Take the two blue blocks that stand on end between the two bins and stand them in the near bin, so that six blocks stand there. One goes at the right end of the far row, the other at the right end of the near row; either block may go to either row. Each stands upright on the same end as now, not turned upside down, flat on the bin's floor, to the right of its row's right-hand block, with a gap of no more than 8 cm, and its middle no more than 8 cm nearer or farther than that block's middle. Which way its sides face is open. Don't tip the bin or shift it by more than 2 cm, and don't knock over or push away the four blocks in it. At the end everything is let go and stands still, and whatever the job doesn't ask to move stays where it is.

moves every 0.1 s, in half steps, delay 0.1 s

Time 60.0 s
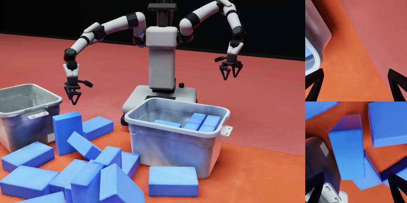C520 R389643638491600496548501412089e417557713 L612618670500600499576500565089e605516736

R473554509500492498500
R480550513502494500500
R491532506
R498524500500496498500
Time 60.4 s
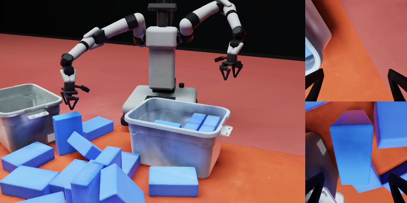C520 R383651640491600496552501414089e419563709 L612618670500600499576500565089e605516736

R500524498
R500528502500496498500
R505526503e500524498
R502520502
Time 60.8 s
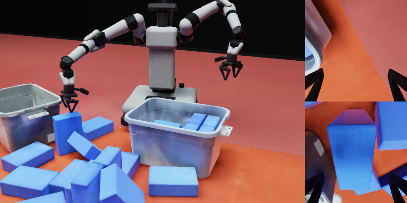C520 R383655639492600495553500415089e420566707 L612618670500600499576500565089e605516736

R500518502502496500500
R498518502
R504520501
R505516503
